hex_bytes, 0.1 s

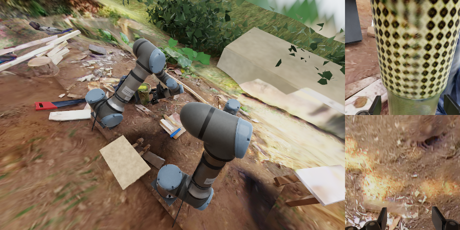R 327 1086 526, 0 100 0, -65 -1 -76, 66. L -219 1207 887, -94 33 -6, -7 -1 100, 87. Camera 1264, 0 86 51, 100 0 0

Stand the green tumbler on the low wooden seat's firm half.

8008008008008008003ED810801824800800800007
